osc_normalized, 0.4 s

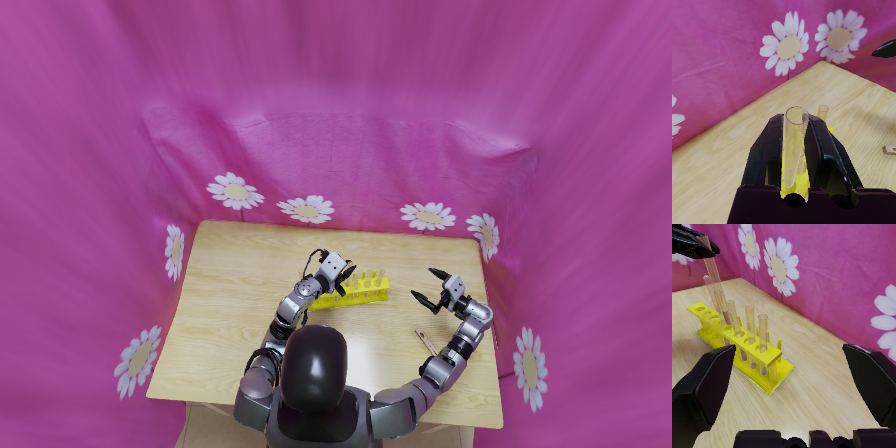R 358 -249 192, 59 78 -19, 80 -61 -2, 82. L 373 -45 230, 68 -66 -32, -71 -71 -2, 14. Camera -97 -26 1172, 54 3 -84, 7 -100 1

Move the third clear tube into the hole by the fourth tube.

[0.000, 0.000, 0.000, 0.000, 0.000, 0.000, -1.00, -0.009, -0.002, -0.188, 0.000, 0.004, -0.001, 1.00]
